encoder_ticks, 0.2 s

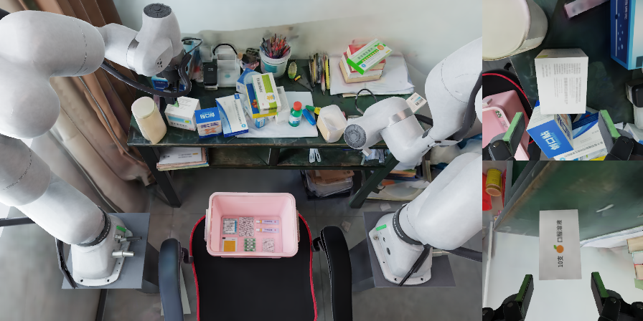R joints 49 -3 -29 -165 -97 126 -20, 382 -501 94, 53 -65 -55, 77 64 -1, 73. L joints -34 1 5 -135 0 136 -103, 441 236 156, -1 1 -100, 97 -24 -1, 90. Camera -264 27 1083, 44 0 -90, 0 -100 -1
2611,2014,1714,167,943,3482,1825,73,1662,2064,2108,512,2048,3597,881,90

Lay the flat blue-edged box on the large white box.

2635,1899,1755,129,1011,3357,1704,67,1662,2064,2108,512,2048,3597,881,91
